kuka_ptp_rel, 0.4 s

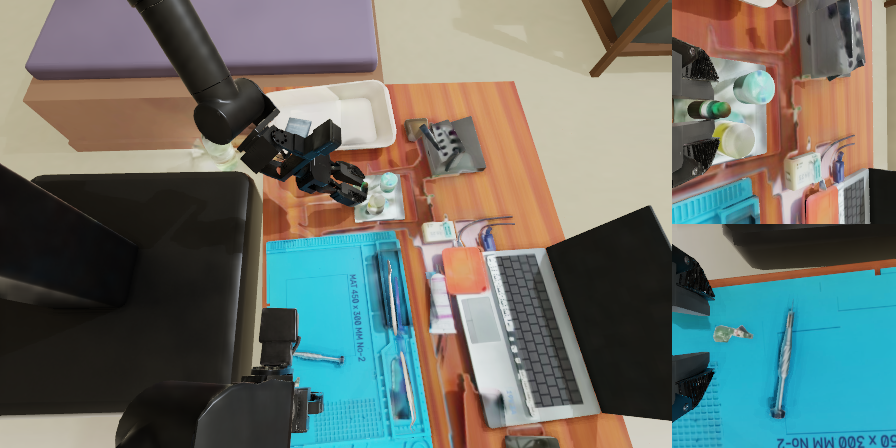R joints -27 -45 80 -95 8 50 34, 257 -256 59, 0 0 -100, 100 -4 0, 34. L joints -18 22 -78 -50 63 -24 30, 403 168 44, 77 1 -64, 0 -100 0, 19. Camera 335 -202 714, 1 39 -92, 100 -3 0

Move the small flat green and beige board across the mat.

R: GRIP(35.2)
L: PTP_REL {A1 0.90, A2 -0.48, A3 2.01, A4 0.60, A5 -1.28, A6 0.14, A7 -0.84}
L: GRIP(34.1)
